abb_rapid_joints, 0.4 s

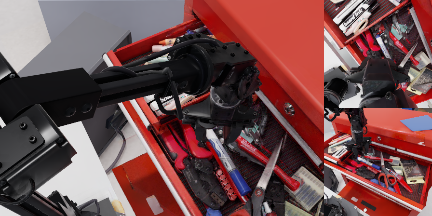R joints 10 -9 36 4 64 -51, 225 47 107, -2 4 -100, 86 -51 -4, 32. Camera 21 -174 601, 26 49 -83, 88 -47 0
MoveAbsJ [10.1,-9.2,35.9,3.7,63.8,-50.9], vmax, fine, tool0;
g_MoveTo 32.1;

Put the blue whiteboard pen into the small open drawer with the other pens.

MoveAbsJ [9.2,-1.6,37.1,1.3,54.4,-75.2], vmax, fine, tool0;
g_MoveTo 30.5;
